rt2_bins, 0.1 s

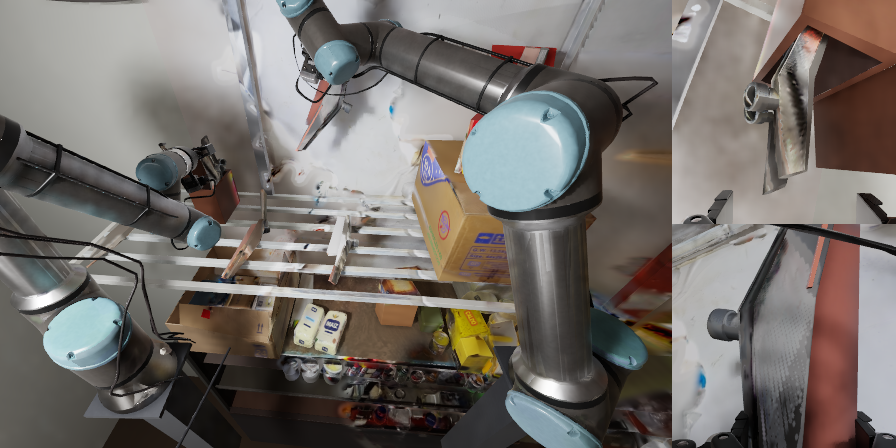R 628 15 497, 78 -23 -58, 39 90 17, 72. L 564 473 282, 93 21 -30, -28 94 -22, 87. Camera -253 2 679, 76 2 -65, 2 -100 -1

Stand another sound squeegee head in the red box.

0 129 124 130 128 128 128 165 128 128 128 128 128 128 1
